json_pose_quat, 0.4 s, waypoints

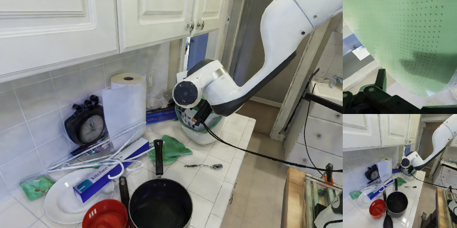R 611 -192 221, 28 -85 -44, 29 51 -81, 83. Camera 318 545 592, 40 -76 -51, -86 -50 7
{"arm": {"position": [0.611, -0.192, 0.221], "rotation": [0.197, 0.056, 0.847, -0.490], "gripper": 0.083}}

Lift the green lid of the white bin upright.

{"arm": {"position": [0.602, -0.202, 0.309], "rotation": [0.278, 0.025, 0.833, -0.477]}}
